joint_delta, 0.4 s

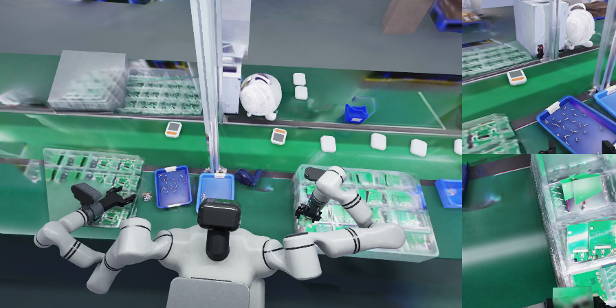R joints 21 57 -84 -122 -86 -113 239, 204 -324 207, 0 -1 -100, -18 -98 1, 53. L joints 14 -102 19 101 94 113 -120, 240 404 215, 74 -35 -58, -43 -90 0, 62. Camera -197 -40 1251, 54 3 -84, 8 -100 2

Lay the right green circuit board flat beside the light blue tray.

R538561434540446530514489
